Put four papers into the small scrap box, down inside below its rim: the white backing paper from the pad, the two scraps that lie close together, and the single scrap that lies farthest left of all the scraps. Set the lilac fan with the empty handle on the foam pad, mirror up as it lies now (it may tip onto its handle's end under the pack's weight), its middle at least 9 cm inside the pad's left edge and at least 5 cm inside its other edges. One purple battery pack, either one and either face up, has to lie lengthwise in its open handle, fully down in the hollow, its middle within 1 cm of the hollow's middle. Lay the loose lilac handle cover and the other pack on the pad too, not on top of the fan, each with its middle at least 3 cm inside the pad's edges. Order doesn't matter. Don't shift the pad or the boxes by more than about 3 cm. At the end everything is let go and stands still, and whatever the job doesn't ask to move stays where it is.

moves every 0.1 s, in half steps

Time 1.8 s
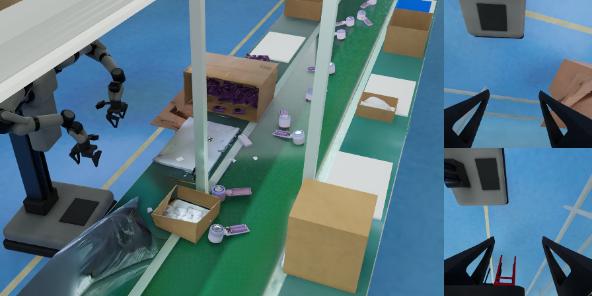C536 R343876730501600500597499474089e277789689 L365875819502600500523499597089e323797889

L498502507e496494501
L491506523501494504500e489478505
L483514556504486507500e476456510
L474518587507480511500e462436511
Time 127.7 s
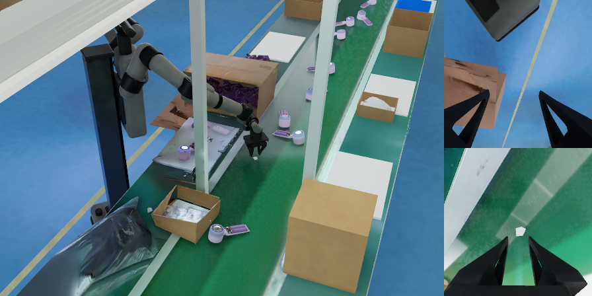C536 R539865733499600500594501535038e468763711 L368867883500600501402500520089e348736865

R501534512
R503520508
R502506505500500500495
R501502507500500500495
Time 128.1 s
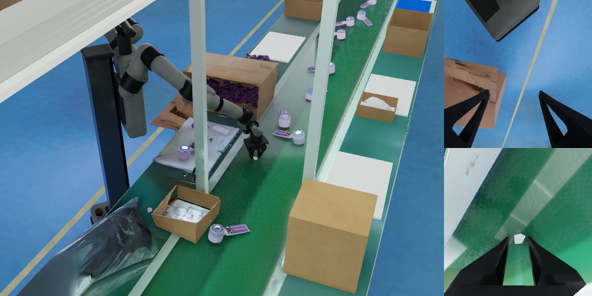C536 R539869734499600500593500536034e468766713 L368867883500600501402500520089e348736865

R499502506500500500495
R500502504500500500495
R498502505500500500495
R498502505500500500495
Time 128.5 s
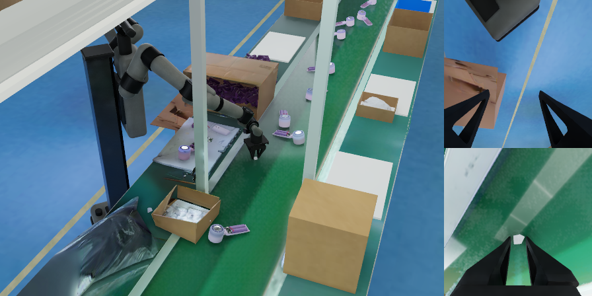C536 R539869734500600500593500536028e469766713 L368867883500600501402500520089e348736865

R498500504500498500495
R499500502500500500495
R497500503500500500495
R497500503500500500495
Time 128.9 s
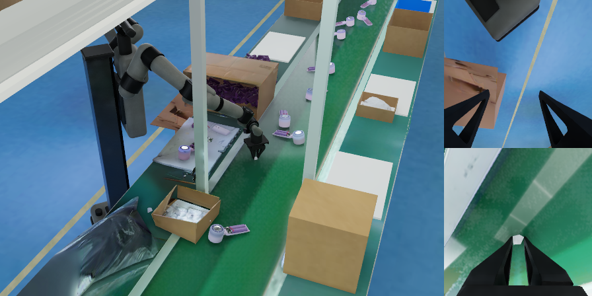C536 R540869734500600500593500536021e469766713 L368867883500600501402500520089e348736865

R500498500500500500495
R502496501500500500495
R500498500500500500495
R499498502500500500495
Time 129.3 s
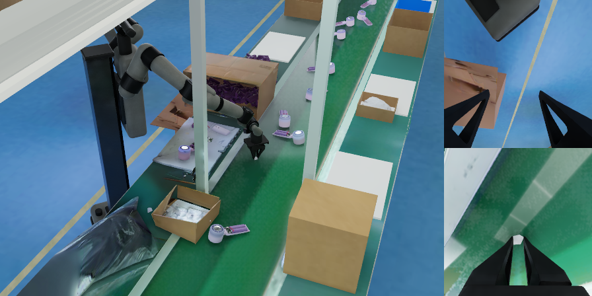C536 R540869735500600500593500536019e469765713 L368867883500600501402500520089e348736865

R500472500500500500509
R500448500
R503428499
R512418483
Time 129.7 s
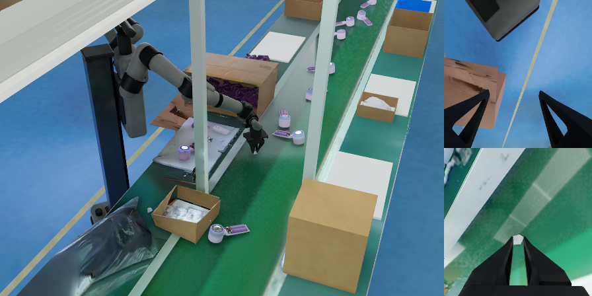C536 R539863738499600502593500538019e468762712 L368867883500600501402500520089e348736865

R508448482
R503478488
R498494490
R497496492
R497496492
R497496492
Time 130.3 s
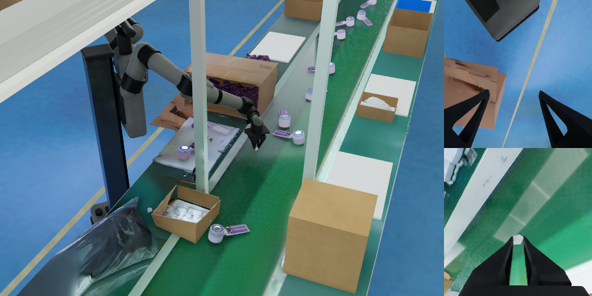C536 R540857737501600501593499537019e466758711 L368867883500600501402500520089e348736865

R499496493
R501496494
R499496497
R501496498
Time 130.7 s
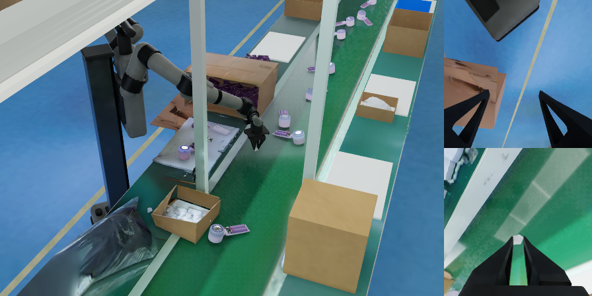C536 R540857736500600501593499536019e466758710 L368867883500600501402500520089e348736865

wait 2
R502496501
R476494489
R450490476
R438488462
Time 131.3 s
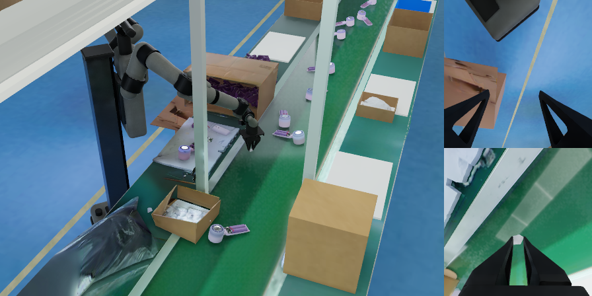C536 R532857734498600501593501537019e463755706 L368867883500600501402500520089e348736865

R446482459
R446480463
R445482467
R444484464
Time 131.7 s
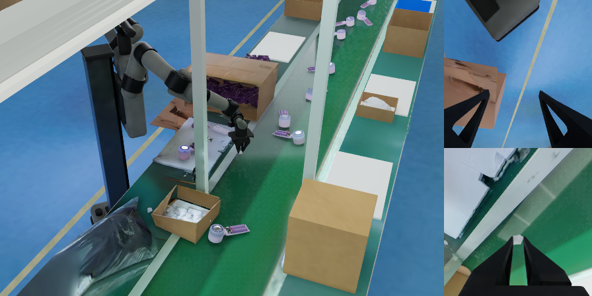C536 R520855727499600500593501537019e455748699 L368867883500600501402500520089e348736865

R444484464
R443484466
R444484464
R446484463
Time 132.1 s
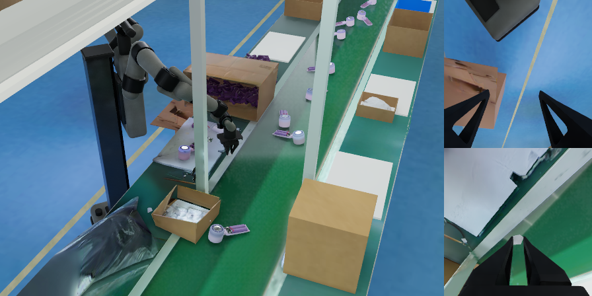C536 R507853720498600501593501536019e445743694 L368867883500600501402500520089e348736865

R446484463
R445484467
R443484466
R443486466
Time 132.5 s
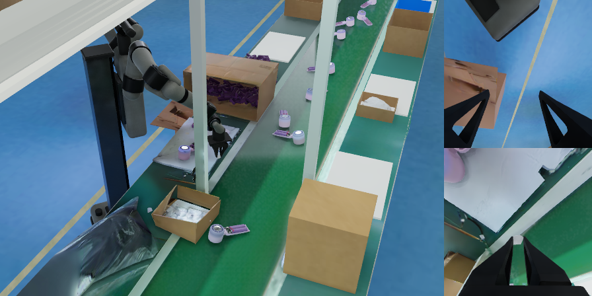C536 R495851713499600500593501536019e435739689 L368867883500600501402500520089e348736865

R443486466
R443486466
R445484467
R445484467
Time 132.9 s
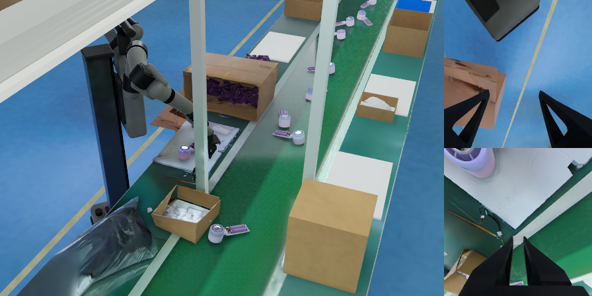C536 R482850707499600500593501536019e422736686 L368867883500600501402500520089e348736865

R442486468
R440486467
R440486467
R443486466
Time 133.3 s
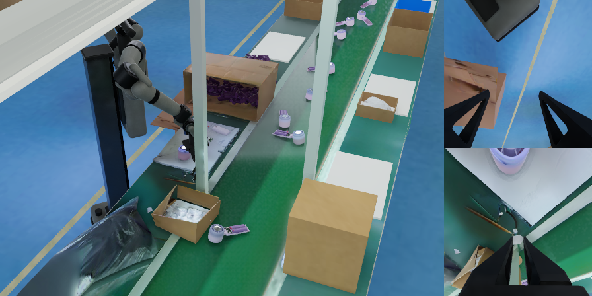C536 R471848700500600500593500536019e408734685 L368867883500600501402500520089e348736865

R444488464
R446490459500504500500e443486510
R450490454500508500500e450486513
R454494445498510499500
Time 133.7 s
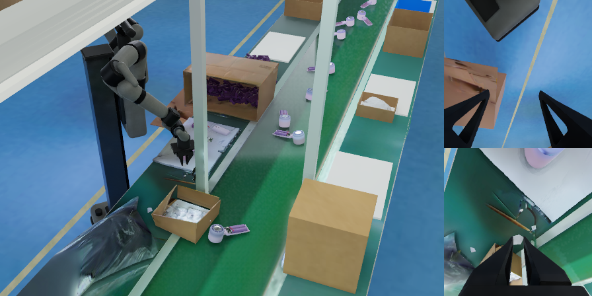C536 R459847694498600501594502533019e398733686 L368867883500600501402500520089e348736865

R467490442497512497500
R470492434499514497500
R472494429499516497500
R475494428498516499500
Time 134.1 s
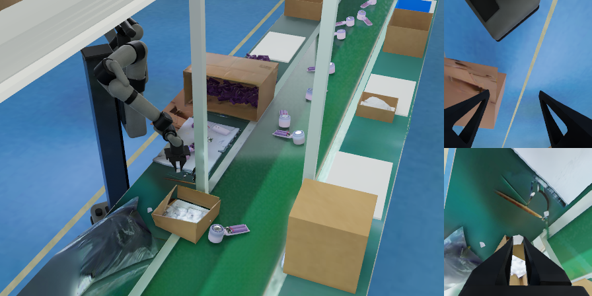C536 R453846680499600500597501523019e391732688 L368867883500600501402500520089e348736865

R477494433500516500500
R474494434501516498500
R473494433499518497500
R477494433499518497500
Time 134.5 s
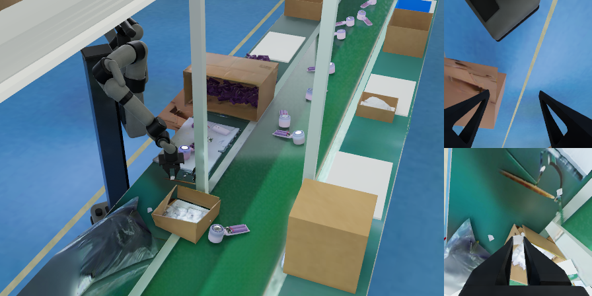C536 R448845667500600500599500512019e390732689 L368867883500600501402500520089e348736865

R483494434499516497500
R490496434497514497500
R500498436497512497500
R516498439496510494500e544498489
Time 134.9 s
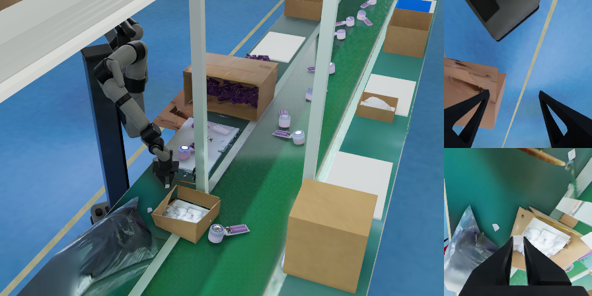C536 R445844652502600497600498500019e393732688 L368867883500600501402500520089e348736865

R525498439494508493500e551500490
R528500440494508493500
R533500440493508490500
R534508447495506491500
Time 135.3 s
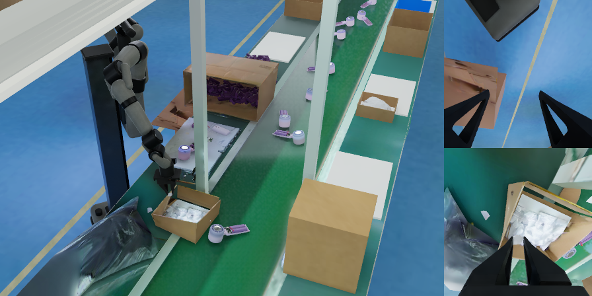C536 R449844641506600493600493493019e400733686 L368867883500600501402500520089e348736865

R535516454494504493500
R531530470
R526538485499498497500e606518503
R516534494e592520505
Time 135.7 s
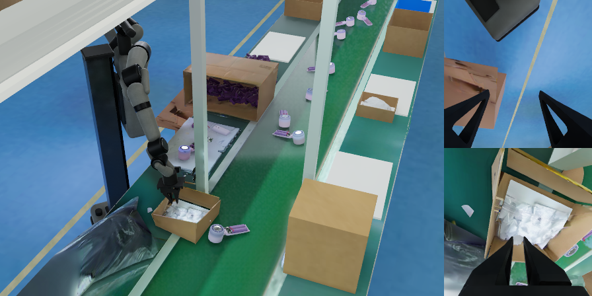C536 R454850634510599491599489491019e418737685 L368867883500600501402500520089e348736865

R504532495
R500526496
R507522499
R505520502
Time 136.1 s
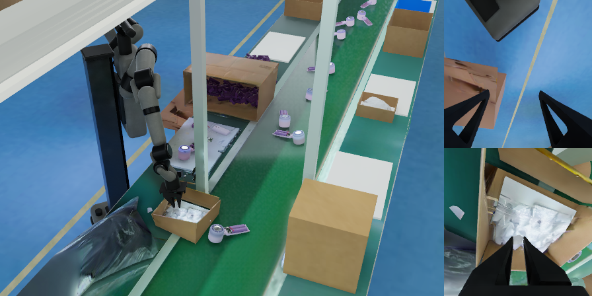C536 R456855633511599491599488491019e427741686 L368867883500600501402500520089e348736865

R502516501
R502512501
R504512502
R504512502
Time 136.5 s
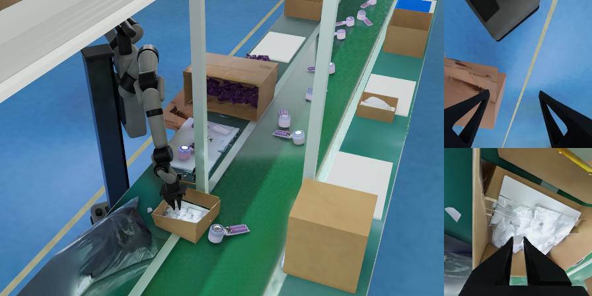C536 R456857632510599490599489491019e430743686 L368867883500600501402500520089e348736865

R504512502
R504508502
R502504501
hold
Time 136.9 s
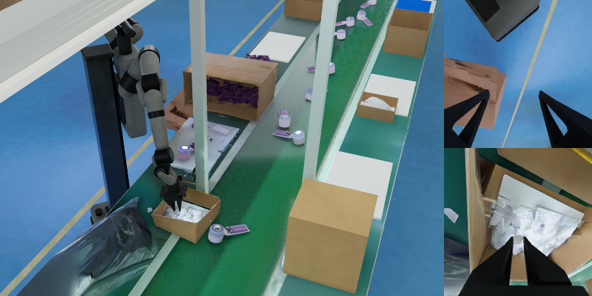C536 R456859632510599491599489491019e432745686 L368867883500600501402500520089e348736865

hold
R503500503
R503500503
hold
hold
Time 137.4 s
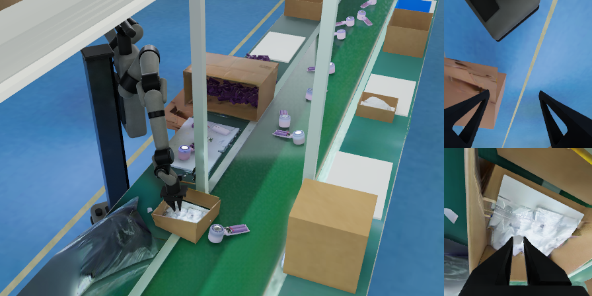C536 R456859633510599491599489492019e432745686 L368867883500600501402500520089e348736865

hold
hold
hold
R502498501500500500518
R500498500500500500518
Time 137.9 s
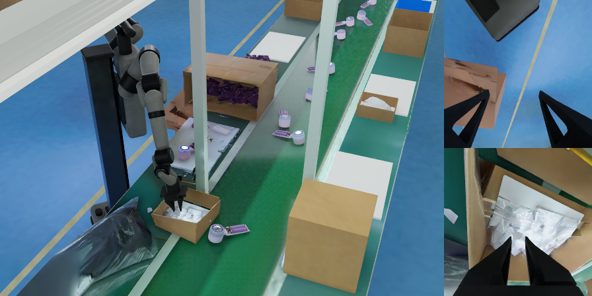C536 R456859633510599491599489492030e432745686 L368867883500600501402500520089e348736865

R500498500500500500512
hold
hold
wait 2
R495472507
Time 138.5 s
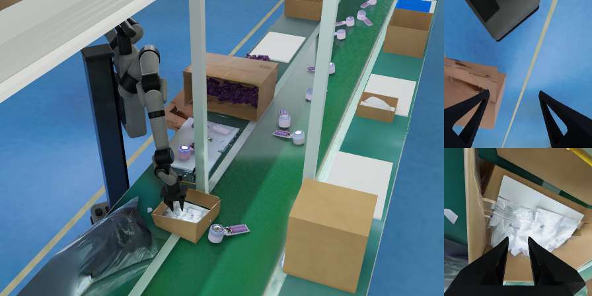C536 R456859633510599491599489492036e430744686 L368867883500600501402500520089e348736865

R491446511
R486428511
R483422503
R491426509
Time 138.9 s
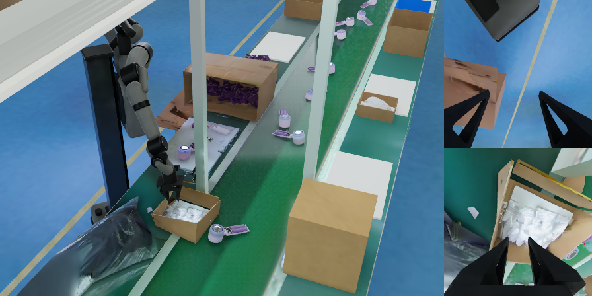C536 R452847637509599492599491492036e414734686 L368867883500600501402500520089e348736865

R493428512e419458515
R488454503e459472513
R483482495
R483498495
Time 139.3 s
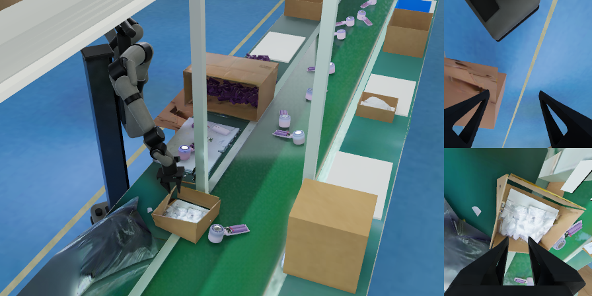C536 R454840638512599492599487492036e405730687 L368867883500600501402500520089e349736865

R491498496
R492498499
R492498499
R493498497
R496498498
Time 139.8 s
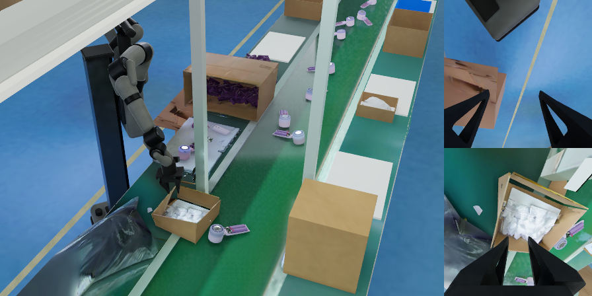C536 R453840638511599491599488492036e405730687 L368867883500600501402500520089e349736865

hold
hold
hold
hold
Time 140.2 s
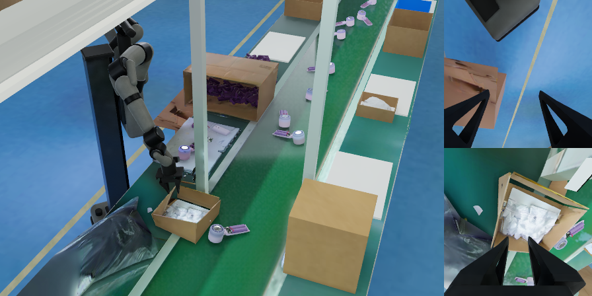C536 R453840637511599491599488492036e405730687 L368867883500600501402500520089e349736865

hold
hold
hold
hold
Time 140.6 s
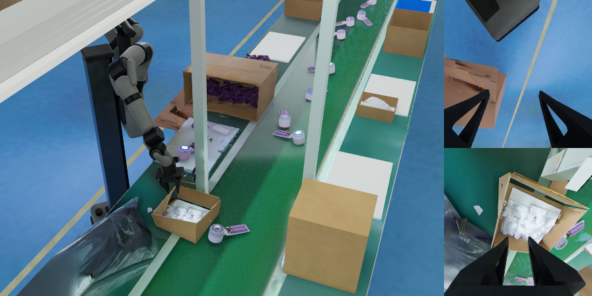C536 R453840637511599491599488492036e405730687 L368867883500600501402500520089e349736865

hold
hold
hold
hold
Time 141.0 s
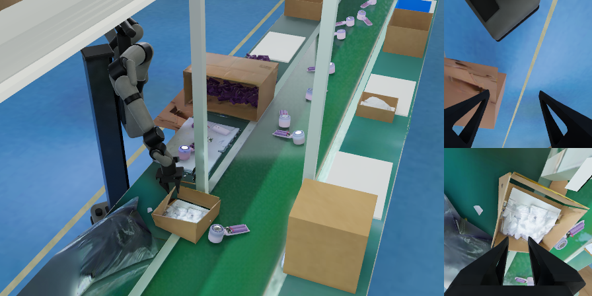C536 R453840637511599491599488492036e405730687 L368867883500600501402500520089e349736865

done
